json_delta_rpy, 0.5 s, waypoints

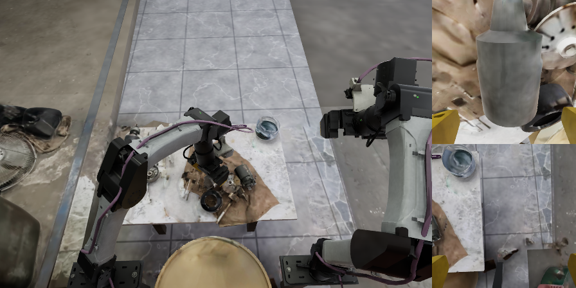R 279 -362 313, 47 -2 -88, -3 -100 0, 94. L 286 1 75, -16 -9 -98, -70 -69 18, 80. Camera -122 -24 846, 57 0 -82, -3 -100 -2

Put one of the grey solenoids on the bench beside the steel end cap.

{"right": {"position": {"x": -0.1, "y": 0.1, "z": 0.0}}, "left": {"position": {"x": 0.8, "y": -10.1, "z": -32.0}, "rotation": {"roll": -1.5, "pitch": -2.2, "yaw": 0.9}, "grip": 0.84}}
